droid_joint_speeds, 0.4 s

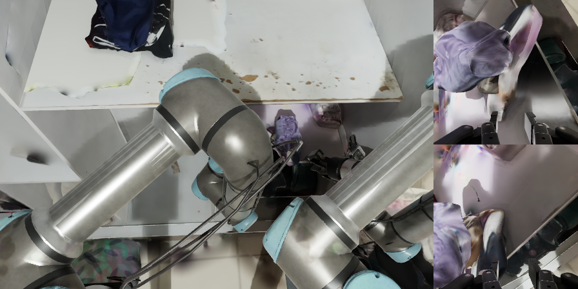R joints 36 -26 135 -201 -52 -190, 456 -369 64, 52 34 -78, -50 -62 -60, 42. L joints 38 -14 102 -224 -83 -111, 550 -193 51, 53 -49 -69, -66 27 -70, 38. Camera 14 13 1047, 47 -5 -88, -5 -100 3

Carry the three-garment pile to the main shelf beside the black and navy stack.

[0.10, 0.16, -0.17, -0.01, 0.10, -0.04, 0.52, 0.02, -0.04, -0.21, 0.47, -0.02, 0.17, 0.56]
